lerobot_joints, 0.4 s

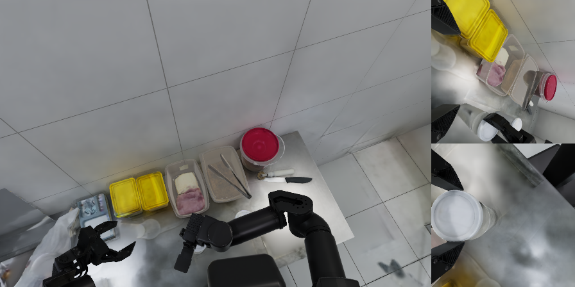R joints -69 -6 100 -111 28 40 88, 256 112 158, 3 -1 -100, 39 92 0, 82. L joints 33 21 48 -133 5 37 -82, 284 362 247, 52 -60 -61, -70 -71 9, 103. Camera 75 58 1370, 45 -2 -89, -4 -100 1
{"right_j1.pos": -69.2, "right_j2.pos": -6.5, "right_j3.pos": 100.5, "right_j4.pos": -110.8, "right_j5.pos": 28.3, "right_j6.pos": 39.8, "right_j7.pos": 87.8, "right_grip.pos": 79, "left_j1.pos": 32.8, "left_j2.pos": 21.2, "left_j3.pos": 47.7, "left_j4.pos": -132.7, "left_j5.pos": 5.1, "left_j6.pos": 37.3, "left_j7.pos": -82.0, "left_grip.pos": 100}

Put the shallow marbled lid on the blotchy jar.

{"right_j1.pos": -82.8, "right_j2.pos": -18.0, "right_j3.pos": 106.0, "right_j4.pos": -117.9, "right_j5.pos": 30.7, "right_j6.pos": 19.3, "right_j7.pos": 84.0, "right_grip.pos": 68, "left_j1.pos": 20.7, "left_j2.pos": 40.7, "left_j3.pos": 21.0, "left_j4.pos": -130.5, "left_j5.pos": 2.1, "left_j6.pos": 39.1, "left_j7.pos": -83.6, "left_grip.pos": 100}
